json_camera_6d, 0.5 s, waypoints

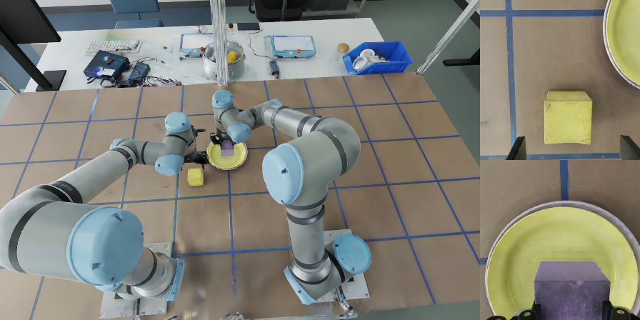R -60 -64 1148, 1 50 87, 100 -4 2, 51. L -199 33 1046, 0 50 87, 100 -6 4, 88. Camera 1038, 0 -50 -87
{"right": {"position": [-0.060, -0.064, 1.148], "rotation": [-0.046, -0.864, 0.501, 0.999, -0.043, 0.018], "gripper": 0.051}, "left": {"position": [-0.199, 0.033, 1.046], "rotation": [-0.075, -0.864, 0.498, 0.997, -0.064, 0.039], "gripper": 0.088}}

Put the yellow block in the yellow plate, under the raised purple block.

{"right": {"position": [0.057, -0.114, 1.081], "rotation": [-0.055, -0.868, 0.494, 0.998, -0.046, 0.030], "gripper": 0.011}, "left": {"position": [-0.199, 0.033, 1.046], "rotation": [-0.074, -0.864, 0.498, 0.997, -0.064, 0.038], "gripper": 0.088}}
